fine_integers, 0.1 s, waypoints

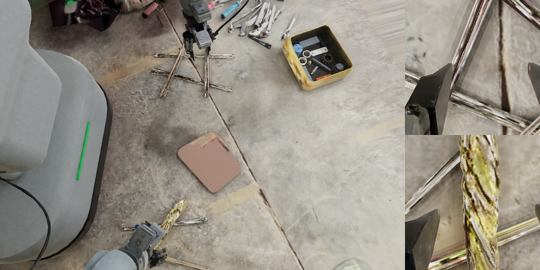R 230 -223 72, 11 18 -98, 86 -51 0, 66. L 321 394 77, 11 -21 -97, -89 -46 0, 51. Camera 366 -182 979, -2 31 -95, 100 7 0
22996,-22320,7199,-26308,-15022,-2794,6596,32073,39405,7717,25609,-15591,3134,5083

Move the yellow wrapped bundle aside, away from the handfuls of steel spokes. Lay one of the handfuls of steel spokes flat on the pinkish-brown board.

22980,-22293,7184,-26322,-14912,-2871,6565,33768,40058,5559,23750,-18227,2638,5041
